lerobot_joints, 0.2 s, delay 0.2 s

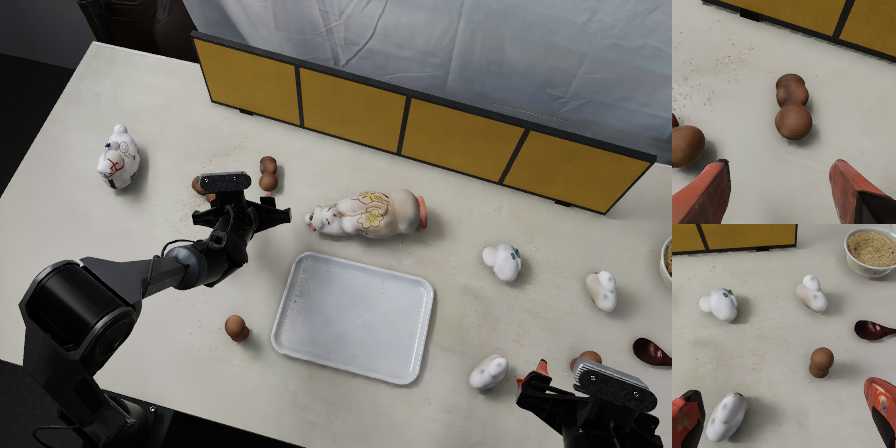R joints -7 35 -31 0 43 0, 203 -320 228, 74 -10 -66, -12 -99 2, 99. L joints -24 104 -44 -67 -25 34, 413 224 84, 76 13 -64, 25 -96 10, 56. Camera -8 -48 985, 42 11 -90, 26 -97 0
{"right_j1.pos": -7.0, "right_j2.pos": 34.9, "right_j3.pos": -30.9, "right_j4.pos": 0.3, "right_j5.pos": 43.2, "right_j6.pos": -0.5, "right_grip.pos": 99, "left_j1.pos": -24.4, "left_j2.pos": 104.3, "left_j3.pos": -43.8, "left_j4.pos": -67.1, "left_j5.pos": -24.7, "left_j6.pos": 34.4, "left_grip.pos": 56}

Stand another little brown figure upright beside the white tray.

{"right_j1.pos": -7.0, "right_j2.pos": 34.9, "right_j3.pos": -30.9, "right_j4.pos": 0.3, "right_j5.pos": 43.2, "right_j6.pos": -0.5, "right_grip.pos": 100, "left_j1.pos": -21.6, "left_j2.pos": 108.7, "left_j3.pos": -46.5, "left_j4.pos": -59.6, "left_j5.pos": -21.2, "left_j6.pos": 28.7, "left_grip.pos": 56}
